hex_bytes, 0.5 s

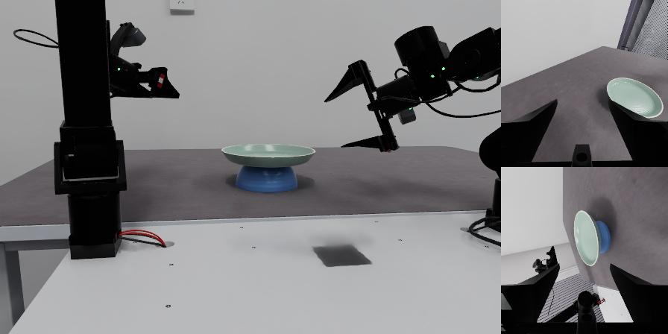R 168 51 738, -78 43 45, 32 90 -30, 92. L -195 4 860, 60 37 70, 76 0 -65, 92. Camera 196, 0 19 98, 100 -1 0

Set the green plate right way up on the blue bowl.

done
